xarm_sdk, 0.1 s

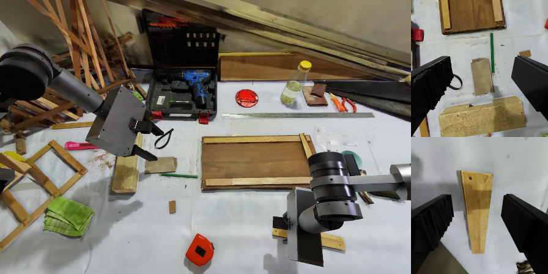R 272 -211 45, -3 -15 -99, 98 -20 0, 57. L 478 170 156, -4 -45 -89, -100 9 0, 72. Camera 243 21 611, 50 1 -87, 1 -100 0
right.set_servo_cartesian([271.7, -210.9, 45.2, -180.0, 8.9, 78.6])
right.set_gripper_position(674)
left.set_servo_cartesian([478.5, 170.2, 156.3, 179.9, -26.6, -95.0])
left.set_gripper_position(846)

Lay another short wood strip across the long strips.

right.set_servo_cartesian([271.6, -211.9, 30.8, -180.0, 9.1, 78.4])
right.set_gripper_position(669)
left.set_servo_cartesian([478.5, 170.1, 156.4, 179.9, -26.6, -95.0])
left.set_gripper_position(850)
